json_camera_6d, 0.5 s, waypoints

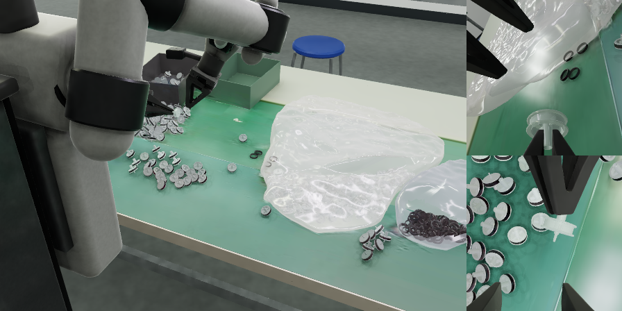R -106 -136 1166, -47 79 39, 14 -37 92, 32. L -166 -115 1203, 97 25 -3, -25 95 -16, 4. Camera 692, 0 -83 -55
{"right": {"position": [-0.106, -0.136, 1.166], "rotation": [-0.869, -0.492, -0.061, 0.144, -0.368, 0.919], "gripper": 0.032}, "left": {"position": [-0.166, -0.115, 1.203], "rotation": [0.011, -0.160, -0.987, -0.255, 0.954, -0.157], "gripper": 0.004}}

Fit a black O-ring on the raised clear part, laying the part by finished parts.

{"right": {"position": [0.042, -0.119, 1.106], "rotation": [-0.908, -0.033, -0.418, -0.339, -0.527, 0.779], "gripper": 0.033}, "left": {"position": [-0.003, -0.056, 1.191], "rotation": [0.395, 0.146, -0.907, -0.500, 0.862, -0.079], "gripper": 0.000}}
